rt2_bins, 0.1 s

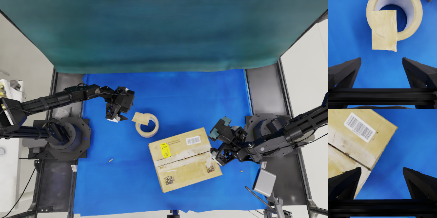R -53 -195 185, 26 26 -93, 75 -67 2, 64. L 105 174 106, -16 -47 -87, -95 32 1, 64. Camera -143 20 1006, 27 0 -96, -2 -100 0

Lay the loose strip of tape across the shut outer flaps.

0 135 119 130 129 129 129 1 128 128 128 128 128 128 0
